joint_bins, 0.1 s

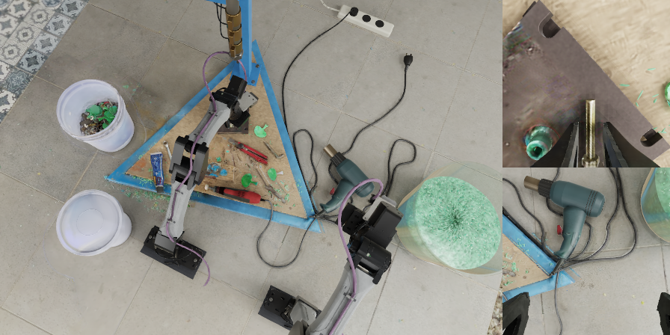R joints -6 80 91 -72 0 0, 318 -261 305, 48 -4 -88, -9 -100 0, 89. L joints 3 142 119 -53 5 20, 535 246 35, 24 -8 -97, -30 -96 0, 17. Camera 77 -31 1291, 23 11 -97, 44 -90 0

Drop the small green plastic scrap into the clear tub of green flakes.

128 128 128 128 128 128 255 128 127 131 124 128 128 48
